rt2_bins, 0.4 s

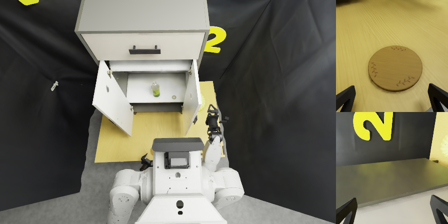R 445 -257 542, 94 -3 -34, -34 -3 -94, 89. L 186 193 36, 80 -43 -41, -49 -87 -4, 89. Camera 60 31 1607, 33 0 -94, -2 -100 -1

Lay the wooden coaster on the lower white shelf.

0 128 128 128 128 128 128 1 130 127 121 128 128 128 2
